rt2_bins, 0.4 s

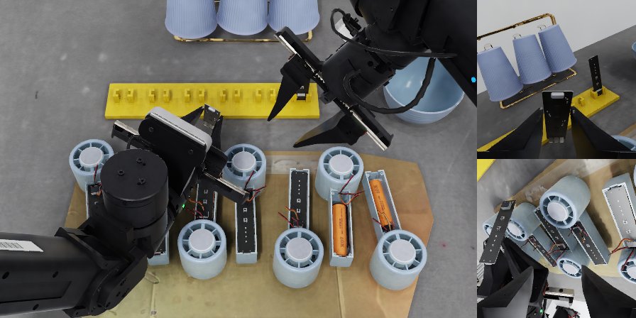R 405 -56 158, -6 59 -81, -54 -70 -47, 39. L 432 41 134, 92 -38 -14, -40 -88 -26, 20. Camera 2 -1 700, 55 1 -83, 1 -100 0

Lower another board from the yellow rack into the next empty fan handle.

0 128 128 128 128 128 128 143 105 103 133 136 112 109 232
